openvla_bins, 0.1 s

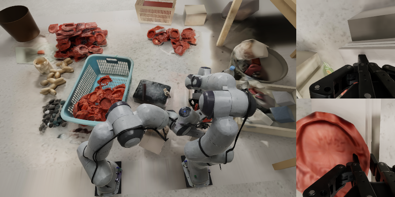R 367 87 1259, -4 86 51, -99 -12 12, 23. L 385 210 1165, 53 40 75, -80 -5 60, 0. Camera 1248, -3 -53 -85

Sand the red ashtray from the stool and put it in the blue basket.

128 130 126 128 128 128 1 128 128 128 128 128 128 0
